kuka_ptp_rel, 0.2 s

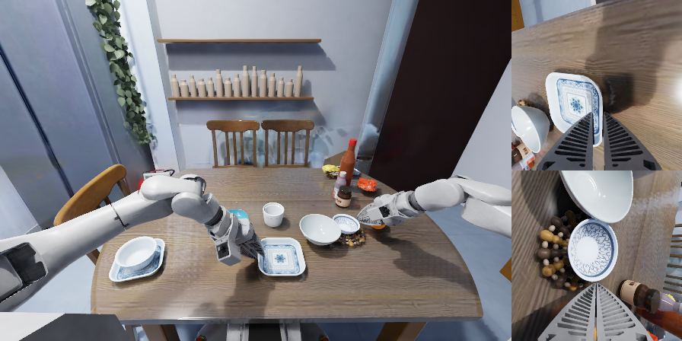R joints -69 -61 -17 -85 -28 18 49, 381 -379 49, 59 23 -78, 72 28 63, 0. L joints 50 48 48 -107 44 -40 -56, 227 15 32, 22 -49 -84, 0 86 -50, 15. Base. Camera -243 24 592, 88 0 -47, 0 -100 0

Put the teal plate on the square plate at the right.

R: PTP_REL {A1 -1.04, A2 -1.95, A3 2.97, A4 -4.98, A5 3.15, A6 -3.54, A7 3.85}
R: GRIP(38.0)
L: PTP_REL {A1 -0.43, A2 0.76, A3 -0.31, A4 -0.37, A5 -1.49, A6 -0.03, A7 -0.45}
L: GRIP(18.0)
